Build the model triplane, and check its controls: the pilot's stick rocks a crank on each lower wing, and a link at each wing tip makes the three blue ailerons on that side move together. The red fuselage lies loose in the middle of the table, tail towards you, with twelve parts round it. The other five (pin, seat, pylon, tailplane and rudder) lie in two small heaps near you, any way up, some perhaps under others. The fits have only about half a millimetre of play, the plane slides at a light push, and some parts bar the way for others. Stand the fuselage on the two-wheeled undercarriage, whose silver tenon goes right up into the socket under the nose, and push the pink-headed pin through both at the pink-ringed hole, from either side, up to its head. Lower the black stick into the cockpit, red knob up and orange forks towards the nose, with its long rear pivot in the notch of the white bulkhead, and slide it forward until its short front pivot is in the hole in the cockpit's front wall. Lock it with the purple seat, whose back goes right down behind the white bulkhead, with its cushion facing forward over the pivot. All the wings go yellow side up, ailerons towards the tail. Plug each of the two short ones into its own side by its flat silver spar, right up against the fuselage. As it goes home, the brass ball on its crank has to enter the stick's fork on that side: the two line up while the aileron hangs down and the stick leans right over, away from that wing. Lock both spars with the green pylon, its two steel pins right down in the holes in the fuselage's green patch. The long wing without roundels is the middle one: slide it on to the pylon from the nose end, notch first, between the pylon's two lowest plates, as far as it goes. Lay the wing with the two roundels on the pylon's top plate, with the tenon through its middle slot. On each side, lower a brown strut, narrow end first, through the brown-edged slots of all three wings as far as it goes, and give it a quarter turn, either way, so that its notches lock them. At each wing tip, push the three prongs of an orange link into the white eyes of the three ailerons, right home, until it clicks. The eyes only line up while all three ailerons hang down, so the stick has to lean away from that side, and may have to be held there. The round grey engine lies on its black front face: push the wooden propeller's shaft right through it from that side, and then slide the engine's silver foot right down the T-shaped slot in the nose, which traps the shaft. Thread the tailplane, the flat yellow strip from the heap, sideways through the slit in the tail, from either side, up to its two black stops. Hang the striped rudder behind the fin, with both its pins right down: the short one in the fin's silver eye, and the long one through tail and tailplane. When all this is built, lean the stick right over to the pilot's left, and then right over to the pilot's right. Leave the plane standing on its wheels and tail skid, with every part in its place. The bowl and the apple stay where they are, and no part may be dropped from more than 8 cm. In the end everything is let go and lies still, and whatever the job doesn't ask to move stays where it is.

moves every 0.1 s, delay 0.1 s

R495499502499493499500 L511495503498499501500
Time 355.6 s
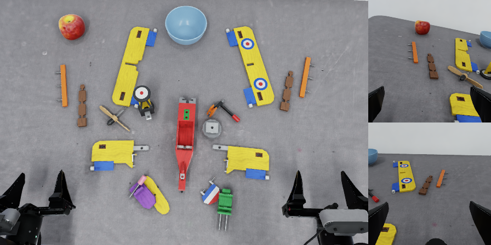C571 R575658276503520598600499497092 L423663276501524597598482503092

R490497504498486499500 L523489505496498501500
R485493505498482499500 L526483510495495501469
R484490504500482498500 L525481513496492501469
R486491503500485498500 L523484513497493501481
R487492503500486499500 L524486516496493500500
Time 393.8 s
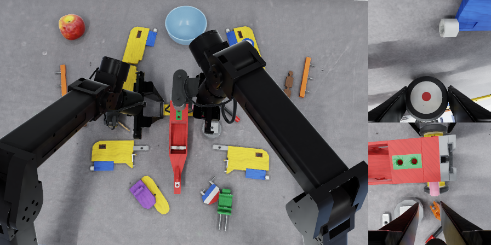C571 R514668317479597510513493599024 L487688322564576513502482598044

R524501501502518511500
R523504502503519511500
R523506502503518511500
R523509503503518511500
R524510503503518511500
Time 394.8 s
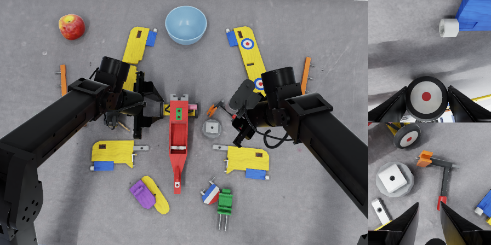C571 R536679314462588528561501579024 L487688322564576513502482598044

R507504503502506504500
R507503504502505503500
R506501503502505502500
R506501503502505502500
R506501503502504502500
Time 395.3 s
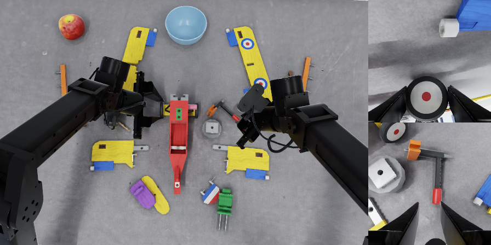C571 R538683314461586531567503574024 L487688322564576513502482598044

R506502503502504502500
R504500503502503502500
R502497503
R501496503
R501496503
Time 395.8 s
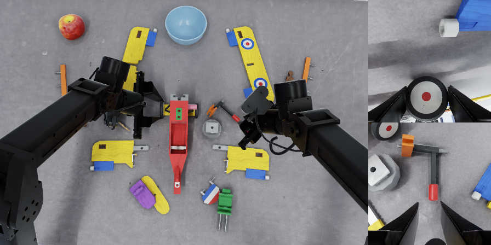C571 R540684314460585533569505572024 L487688322564576513502482598044

R501497503
R501497502
R501497502
R501498501
hold
hold
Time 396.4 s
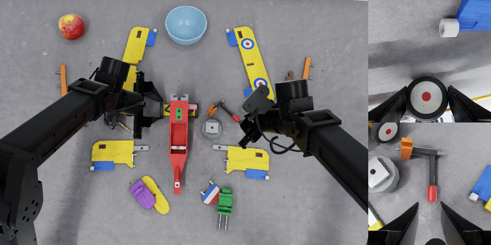C571 R540683314460585534569504572024 L487688322564576513502482598044

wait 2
R497507503
R494513506
R491518507
R491517508
R492513508
R494511507
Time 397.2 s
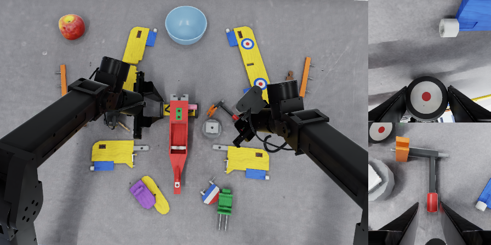C571 R537690317460585534570504572024 L487688322564576513502482598044

R496507504
R498504502
R498502501500500500476
R499502500500500500476
R499502500500500500489
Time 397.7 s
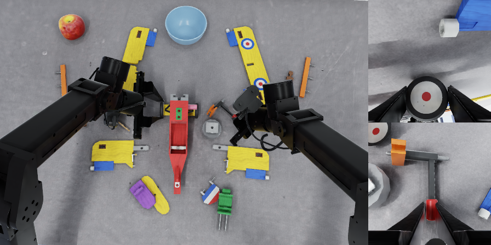C571 R536691318460585535570504572012 L487688322564576513502482598044

R499502500499500499489
R499502500499500499489
R500493498
R501484498
R501472498
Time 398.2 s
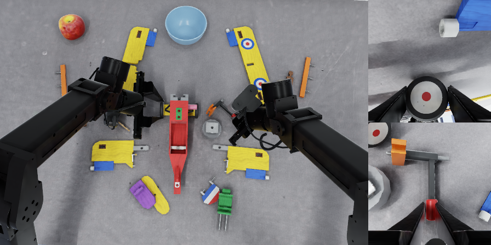C571 R536690318461586533570504571012 L487688322564576513502482598044

R500463500
R500475500
R500491499
R500499498
R499498499
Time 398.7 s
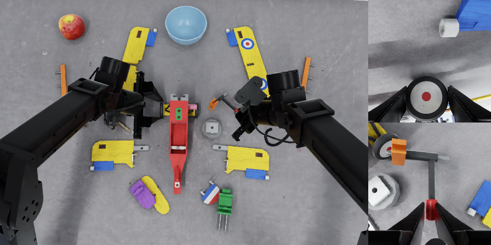C571 R536681318461585534570504571012 L487688322564576513502482598044

R499498500
R499498500
hold
hold
R500498500
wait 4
R498492495494505502490
R497485489488510504490
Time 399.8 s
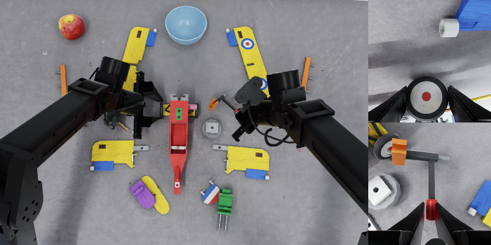C571 R536680317461586533571506570012 L487688322564576513502482598044

R495481485485513505490
R494483483483514506490
R493485483482515506490
R492485484483515506490
R491485484482515506490
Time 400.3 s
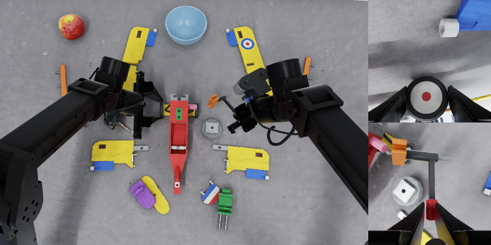C571 R533670312459589521583527549012 L487688322564576513502482598044

R490485484482516506490
R489486485481516507490
R489489484480516506490
R488490485480516506490
R488491485480517506490
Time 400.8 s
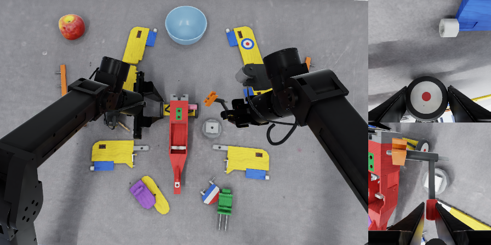C571 R528662306453588507588545517012 L487688322564576513502482598044

R486491486479517507490
R486491487479517506490
R485492486479517506490
R485491486479517506490
R485492488480517506490
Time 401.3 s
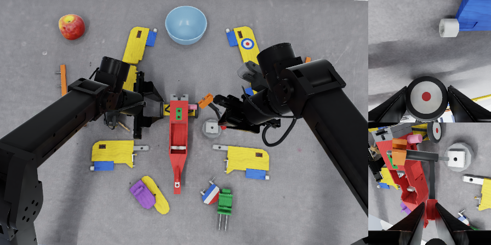C571 R521656300444583495581554479012 L487688322564576513502482598044

R485492489480517506490
R485493489480516506490
R485493490481516506490
R484494491481516505490
R484495491482515505490
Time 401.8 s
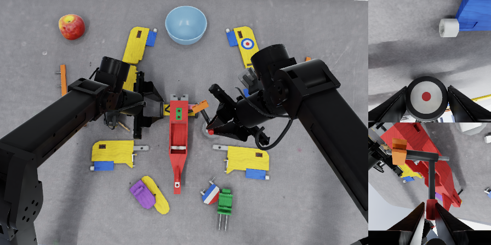C571 R513652296434574488566550444012 L487688322564576513502482598044

R483495492482515506490
R482495493482516506490
R479496494481517506490
R478497494480518506490
R477499495480518506490
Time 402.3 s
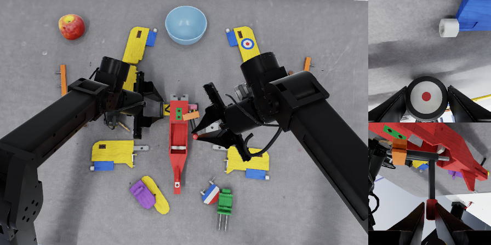C571 R504650292423563486544535417012 L487688322564576513502482598044

R478501497481517506490
R483506500487512505490
R490509503492508503490
R495509503495505501490
R496508502497503501490
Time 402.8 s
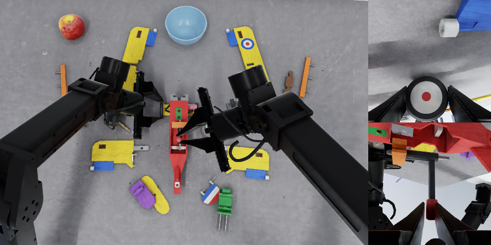C571 R497652291417555489526521406012 L487688322564576513502482598044

R497507501498502500490
R498506501
R499505500
R500505500
R500505500
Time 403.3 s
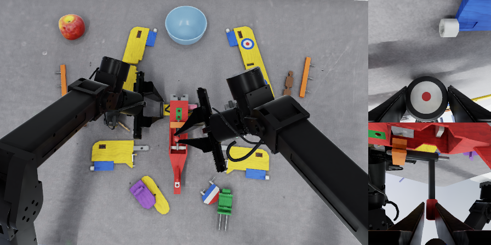C571 R496653291416554490524520405012 L487688322564576513502482598044

R500505500
R500504500
R501502500
hold
hold
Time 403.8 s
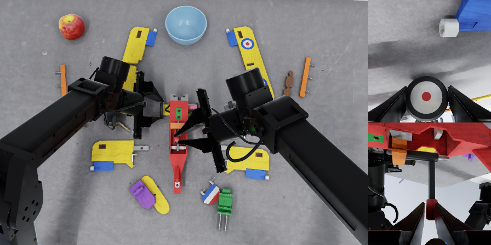C571 R496654291417555490524519405012 L487688322564576513502482598044

hold
R501501500499499501490
R501501500499498502490
R501501500
R500500500
R500500501
hold
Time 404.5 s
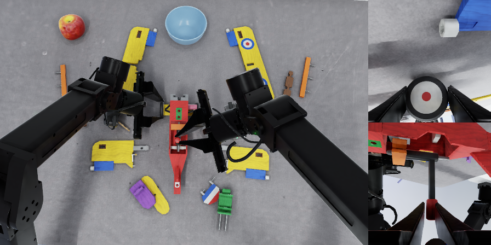C571 R497655291417554488525518405012 L487688322564576513502482598044

R500500501
R500500501
R500501501
R500502501
R500502501
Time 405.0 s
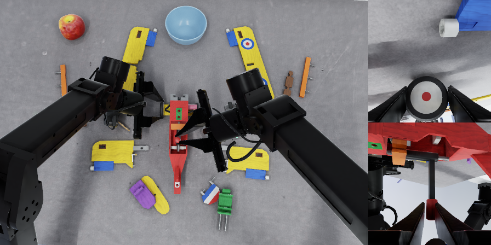C571 R497656292417554488525518405012 L487688322564576513502482598044

R500502501
hold
hold
hold
hold
hold
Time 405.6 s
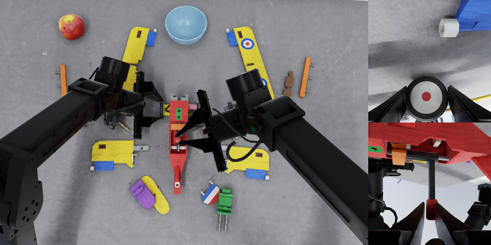C571 R497656292416554488525518405012 L487688322564576513502482598044

hold
R500503501
R499507502
R499510502
R500510502
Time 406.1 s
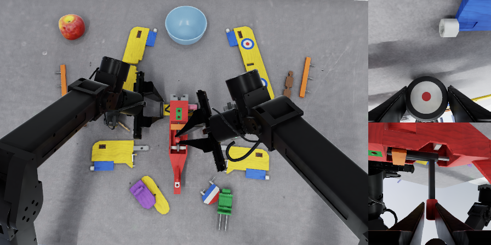C571 R497659292416553488525518405012 L487688322564576513502482598044

R500506502
R500505502
R499506501
R500506501
R500506501
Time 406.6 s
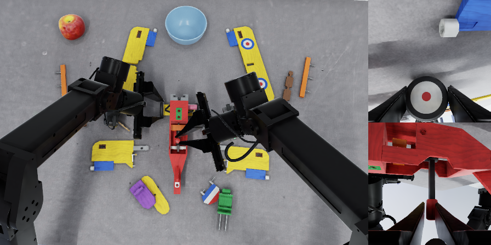C571 R497662293416553488525518405012 L487688322564576513502482598044

R500506502
R500504501
hold
hold
hold
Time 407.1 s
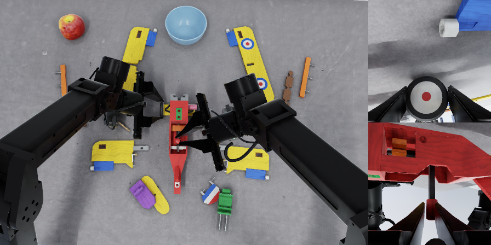C571 R497663293416553488525518405012 L487688322564576513502482598044

hold
R501500499500498501490
R501500501501499501490
R500500502502501501490
R500499503501502501490
R500499505501503500490
R500499506500502500490
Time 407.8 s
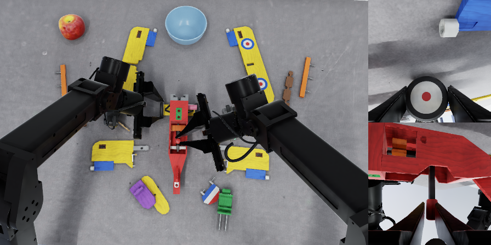C571 R497663293415551488525519405012 L487688322564576513502482598044

R500498506499501499490
R501498505499500499490
R501499503500498499490
R500500502
R500500502502500500490
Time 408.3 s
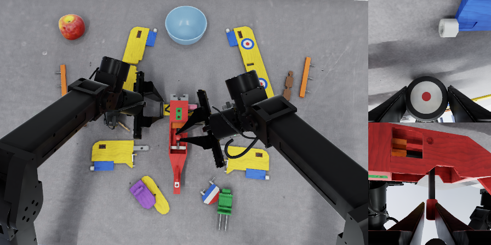C571 R497663295415552487525518405012 L487688322564576513502482598044

hold
hold
R500500501
R499500500500500500490
hold
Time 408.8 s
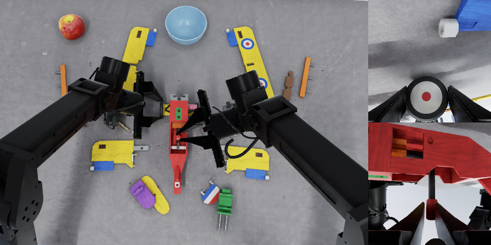C571 R497663295415551488525519405012 L487688322564576513502482598044

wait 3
R502500500500499504490
R504500500500498508490
R505500500500498511490
R505500500500497511490
R505500500500497511490
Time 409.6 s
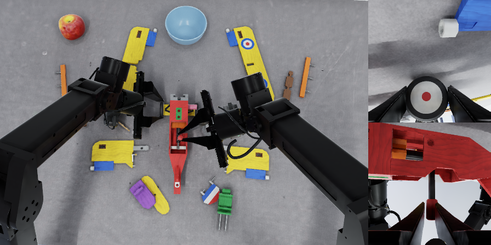C571 R499663295410542486525521405012 L487688322564576513502482598044

R505500500500497511490
R505501500501498511490
R505501500501498512490
R505501500501497512490
R505501500500497511490
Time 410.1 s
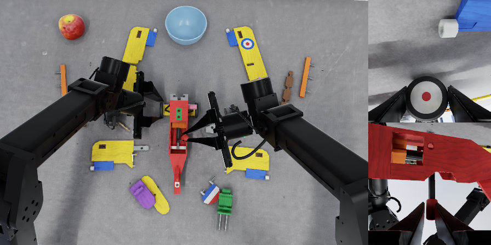C571 R501663295405525483524526406012 L487688322564576513502482598044

R503500500500498507490
R501500500501499503490
hold
hold
R500500500500500500514
R500500500500500500514 L500500500
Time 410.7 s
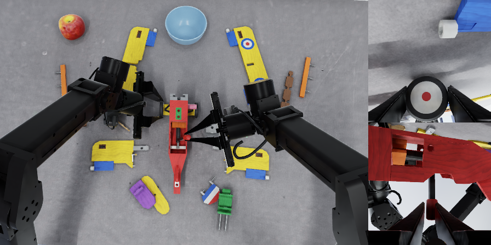C571 R502664295404520482523527407014 L487688322564576513502482598044

R500500500500500500510
hold
R506493500 L500500500500500500514
R511486501 L500500500500500500514
R516483501502499499500 L499500500500500500510
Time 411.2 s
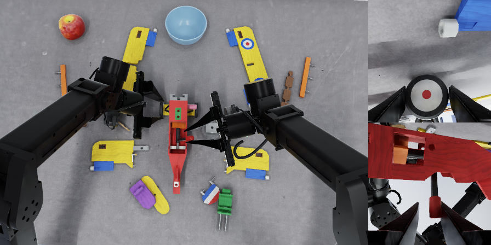C571 R503662296404521482524527407024 L487688322565575512503482598055

R518481499506498499500 L498501501
R517486495512497498500 L492494500
R515492493517496497500 L486487499
R515496492522495495500 L483480492501502502500
R516497492526494495500 L484477484501505503500
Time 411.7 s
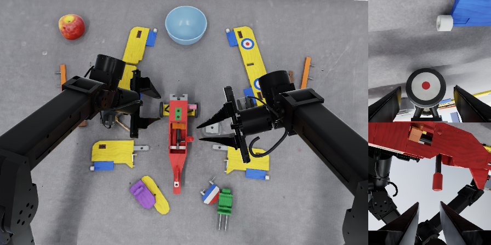C571 R510657295406529482529545416024 L484683322564576513502481598056

R519497491531493494500 L487476470502510506500
R521498491534492493500 L489478461503514509500
R522498490537491492500 L491484456503517511500
R523498490538491492500 L492490453504519511500
R523497491539491491500 L491497452504519511500
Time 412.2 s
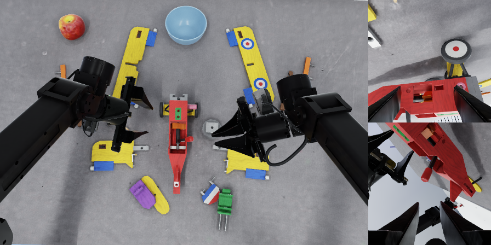C571 R520656290412546491545576454024 L480671304557582504525478594056

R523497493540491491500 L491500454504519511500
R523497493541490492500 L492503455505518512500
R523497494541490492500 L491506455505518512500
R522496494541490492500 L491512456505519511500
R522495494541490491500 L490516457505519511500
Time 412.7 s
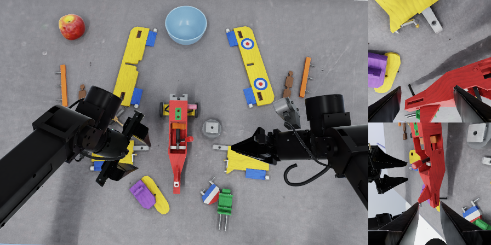C571 R530655286419557511558580512024 L477672282543590495555479581056

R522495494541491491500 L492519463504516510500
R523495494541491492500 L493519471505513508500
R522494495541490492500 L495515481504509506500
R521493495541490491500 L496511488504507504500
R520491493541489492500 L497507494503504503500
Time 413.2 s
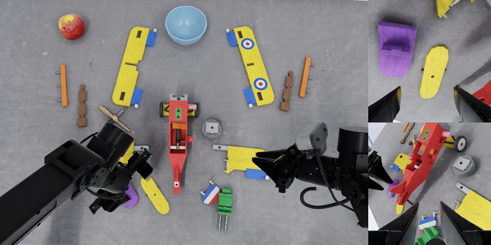C571 R541654282424554536562547562024 L475680267531594491571483568056

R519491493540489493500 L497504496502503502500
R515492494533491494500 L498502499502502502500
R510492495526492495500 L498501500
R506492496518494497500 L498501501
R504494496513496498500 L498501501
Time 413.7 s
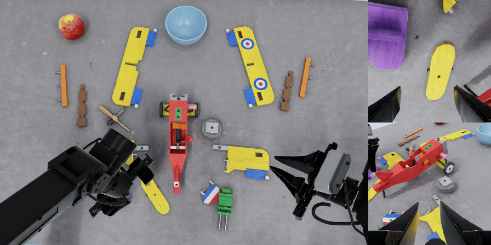C571 R549653280423542549556508582024 L475681266530595491573483566056

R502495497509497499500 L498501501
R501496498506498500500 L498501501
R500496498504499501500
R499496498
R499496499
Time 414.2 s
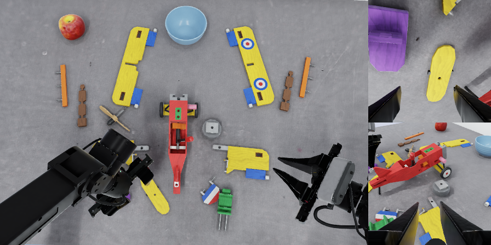C571 R550652279423539551555500584024 L474681266529595492574483566056

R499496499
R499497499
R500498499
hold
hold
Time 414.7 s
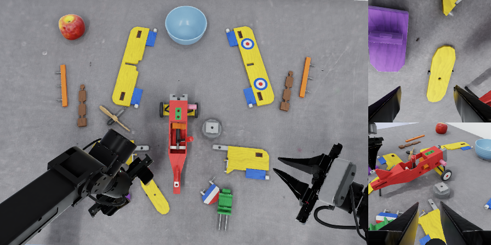C571 R549651279422538551555500584024 L474681267529595492574483566056

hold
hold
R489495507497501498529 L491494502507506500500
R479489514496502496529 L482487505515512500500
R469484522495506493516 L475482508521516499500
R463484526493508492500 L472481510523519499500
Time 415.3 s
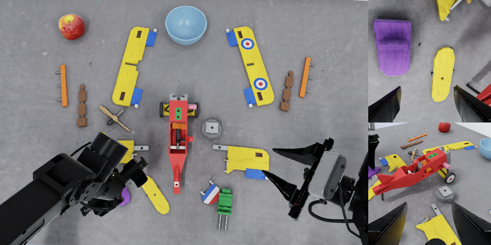C571 R541648282424543548554501584052 L468677267530595504580473553056

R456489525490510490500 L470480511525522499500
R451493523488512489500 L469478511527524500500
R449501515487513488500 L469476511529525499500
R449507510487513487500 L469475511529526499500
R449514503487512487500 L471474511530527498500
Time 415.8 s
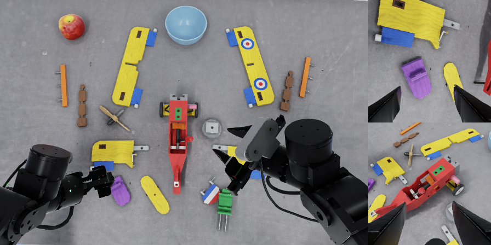C571 R515645290439565546564505577052 L452667272536587533591459509056

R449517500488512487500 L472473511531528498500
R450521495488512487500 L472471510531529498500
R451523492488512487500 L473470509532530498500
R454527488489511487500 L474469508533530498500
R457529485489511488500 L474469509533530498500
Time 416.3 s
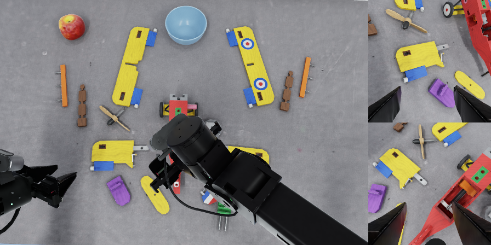C571 R488655286460583538574506567052 L435655277554567551583466456056

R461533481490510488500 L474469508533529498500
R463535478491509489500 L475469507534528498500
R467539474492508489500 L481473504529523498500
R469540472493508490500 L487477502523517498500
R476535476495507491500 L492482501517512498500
